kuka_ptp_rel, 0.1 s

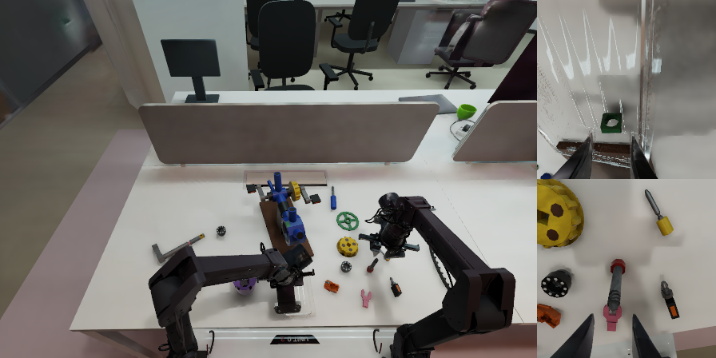R joints 4 86 70 -74 -1 18, 254 -287 113, -5 2 -100, -26 -97 -1, 29. L joints -59 98 61 -34 -9 121, 211 5 40, 26 -18 -95, 0 98 -19, 27. Camera -120 72 890, 67 0 -74, -1 -100 0

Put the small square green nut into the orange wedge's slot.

R: GRIP(29.9)
L: PTP_REL {A1 -0.02, A2 0.57, A3 -0.03, A4 0.48, A5 -0.02, A6 -0.02}
L: GRIP(26.2)
